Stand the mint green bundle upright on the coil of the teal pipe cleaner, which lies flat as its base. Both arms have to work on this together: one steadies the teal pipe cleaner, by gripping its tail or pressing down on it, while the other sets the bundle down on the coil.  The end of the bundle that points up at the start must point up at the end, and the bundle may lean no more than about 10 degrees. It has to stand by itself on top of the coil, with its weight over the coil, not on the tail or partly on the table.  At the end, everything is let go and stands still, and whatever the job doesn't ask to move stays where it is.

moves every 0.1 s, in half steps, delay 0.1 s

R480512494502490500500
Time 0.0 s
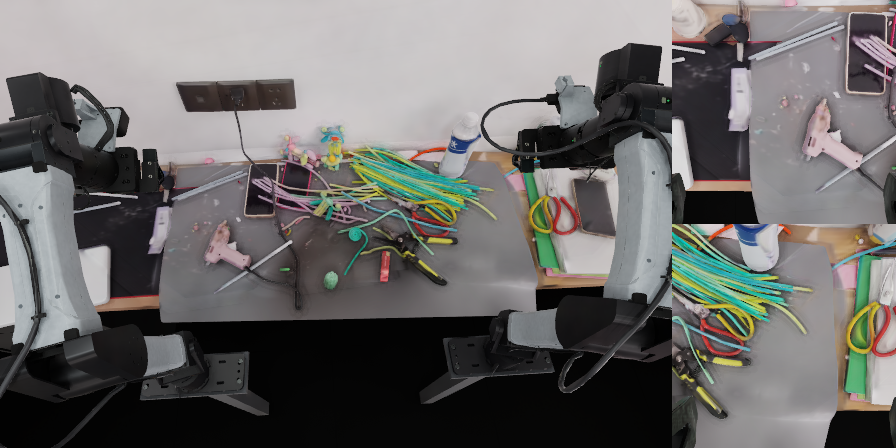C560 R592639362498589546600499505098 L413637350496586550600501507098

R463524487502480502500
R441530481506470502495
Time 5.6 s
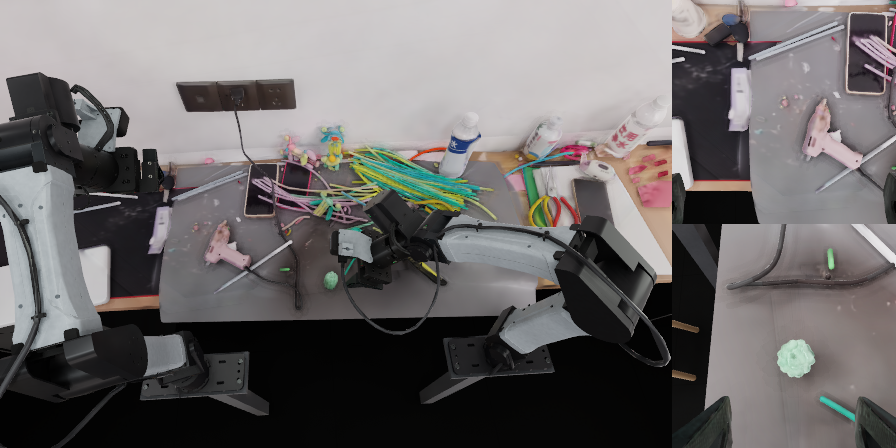C560 R504695331436577498497500600063 L413637350496586550600501507098

R484552501
R492554497495504494500
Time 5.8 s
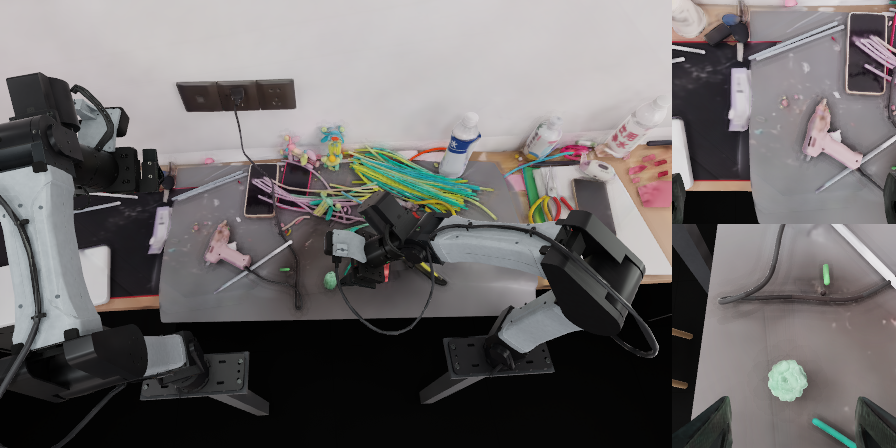C560 R501697332435576498495498600063 L413637350496586550600501507098

R494550496496504494500
R496556494495506492500
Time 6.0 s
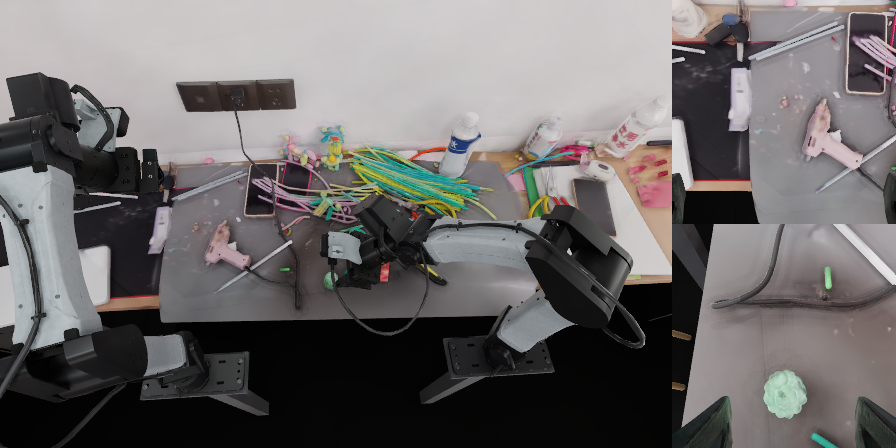C560 R498699333434575498494498600063 L413637350496586550600501507098

R505552492493506489500
R508548495493508489500
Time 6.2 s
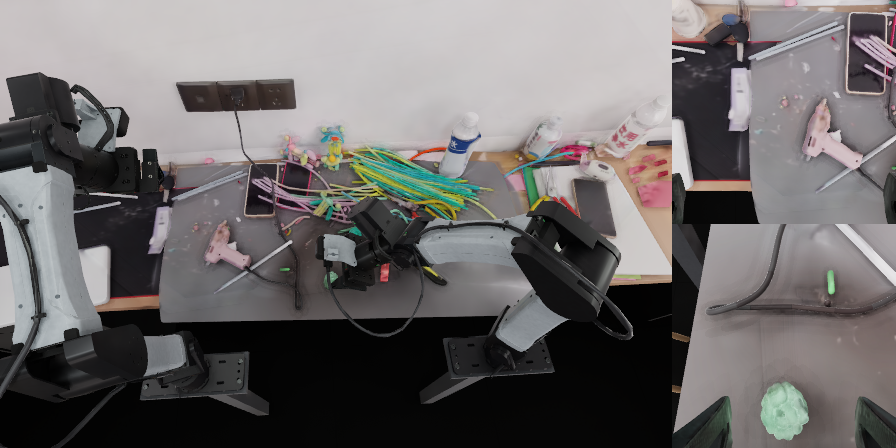C560 R496702332434575498494498600063 L413637350496586550600501507098

R508542497495508492500
R508538495495508492500
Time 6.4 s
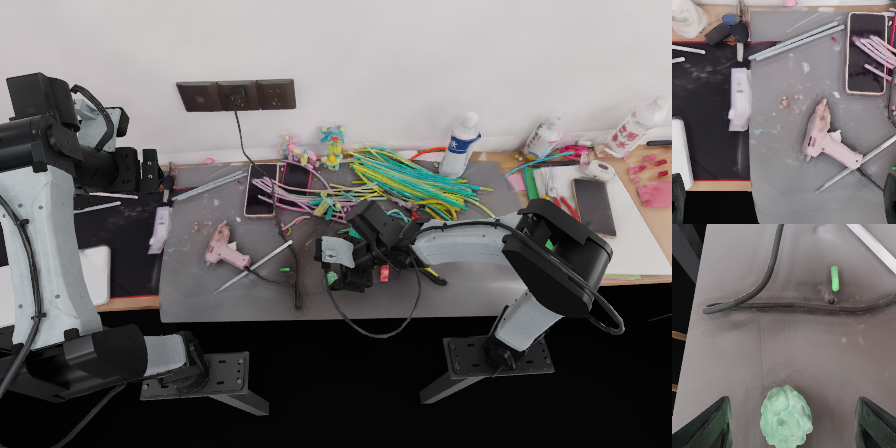C560 R495704332434575497494498600063 L413637350496586550600501507098

R510538495495506490500
R510538495495506492500
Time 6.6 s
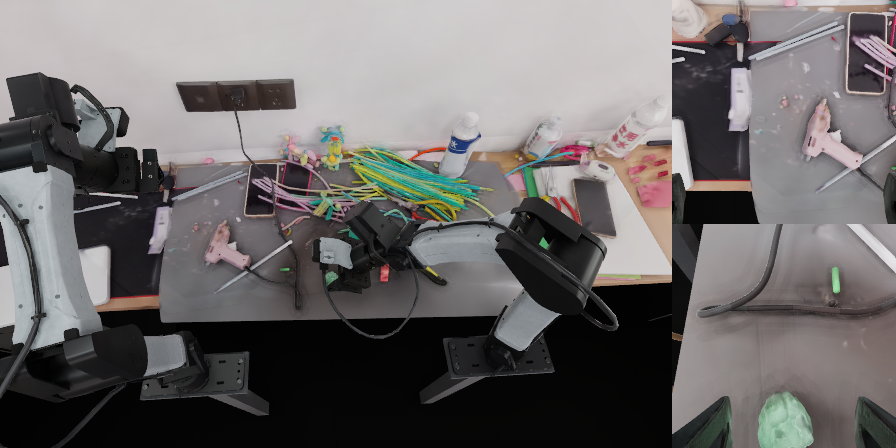C560 R494705332434575497494498600063 L413637350496586550600501507098

R506536496497506492500
R508532497497506492500
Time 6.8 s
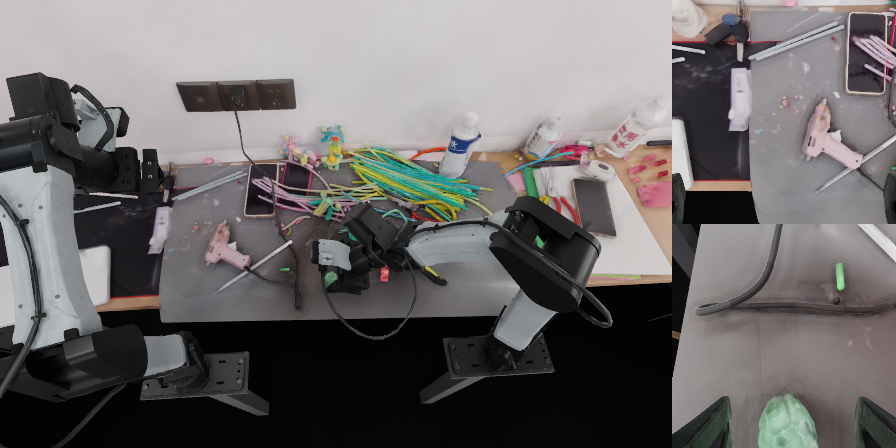C560 R494707332434575497494499600063 L413637350496586550600501507098

R512528495497508492495
R514520499496508494495
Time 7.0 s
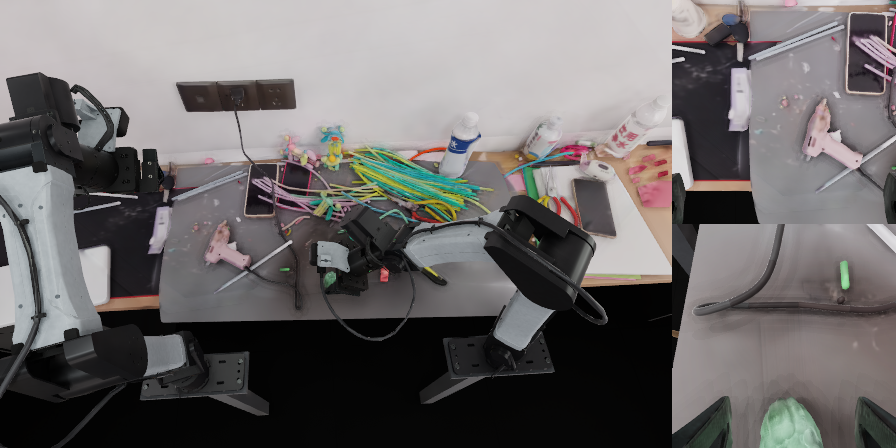C560 R493708332435576497494499600062 L413637350496586550600501507098

R514520499496508494492
R516520497497506492492
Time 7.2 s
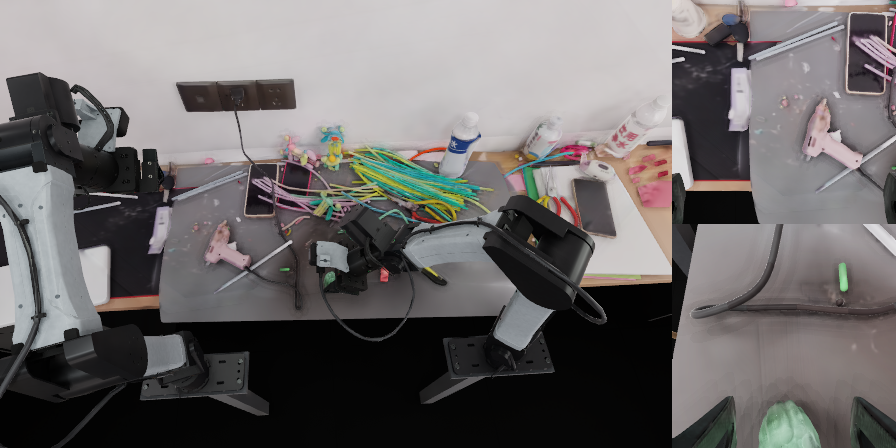C560 R493708332435576497494499600057 L413637350496586550600501507098

R516520497497506492494
R516520497496506494500
